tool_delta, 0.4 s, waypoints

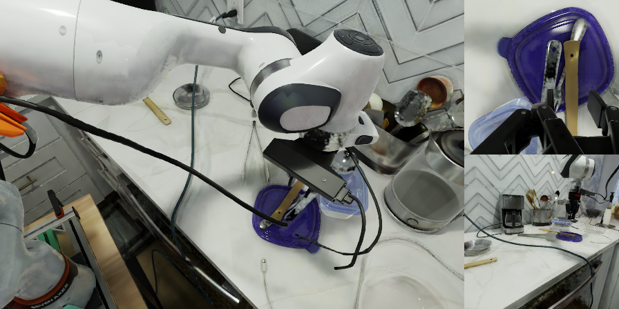R 155 521 334, -2 100 -1, -75 -1 66, 39. Camera 654, 0 77 64, 100 0 0

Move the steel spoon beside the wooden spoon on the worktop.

R496482501500498511499
